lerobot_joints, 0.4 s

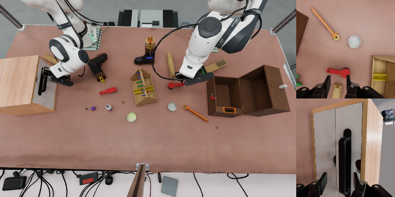R joints 1 5 16 -141 -66 109 54, 449 -608 185, 11 -85 -52, 7 -51 86, 54. L joints -11 8 -22 -110 6 115 -51, 499 230 286, 0 5 -100, 28 -96 -5, 33. Camera 836 32 936, -32 -1 -95, -2 100 0
{"right_j1.pos": 1.0, "right_j2.pos": 5.1, "right_j3.pos": 15.8, "right_j4.pos": -141.3, "right_j5.pos": -65.5, "right_j6.pos": 109.3, "right_j7.pos": 54.1, "right_grip.pos": 61, "left_j1.pos": -10.5, "left_j2.pos": 7.7, "left_j3.pos": -21.6, "left_j4.pos": -109.7, "left_j5.pos": 5.9, "left_j6.pos": 115.0, "left_j7.pos": -51.1, "left_grip.pos": 37}

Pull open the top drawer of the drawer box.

{"right_j1.pos": 1.4, "right_j2.pos": 5.3, "right_j3.pos": 15.9, "right_j4.pos": -142.1, "right_j5.pos": -66.7, "right_j6.pos": 108.8, "right_j7.pos": 55.5, "right_grip.pos": 62, "left_j1.pos": -9.9, "left_j2.pos": 7.4, "left_j3.pos": -21.7, "left_j4.pos": -110.1, "left_j5.pos": 2.8, "left_j6.pos": 116.6, "left_j7.pos": -47.9, "left_grip.pos": 37}
